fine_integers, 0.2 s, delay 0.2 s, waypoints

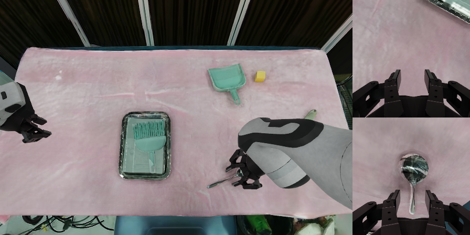R 333 -192 26, -20 45 -87, -92 -40 0, 40. L 440 421 173, 12 -18 -98, -85 -53 -1, 39. Camera 204 -6 833, 39 2 -92, 3 -100 -1
33261,-19204,2557,-23441,15335,6115,3991,43980,42143,17304,26413,-14713,2993,3887

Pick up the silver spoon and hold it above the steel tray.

33491,-19407,1993,-23664,15330,5854,3307,43894,42113,17309,26444,-14605,3032,3870
